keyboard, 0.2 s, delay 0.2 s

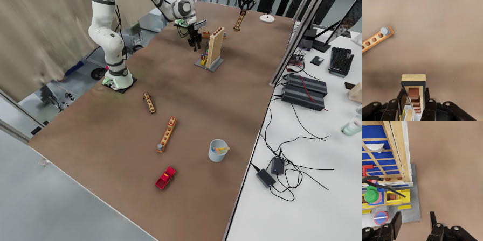R 114 712 1178, 28 89 -36, -66 -10 -75, 49. L 478 567 1429, -8 100 -4, 87 5 -50, 31. Camera 850, -1 82 58, 100 1 0

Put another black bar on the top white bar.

R> a20 s16 e2 j2 L> a12 r16 s14 k4 j2 x31
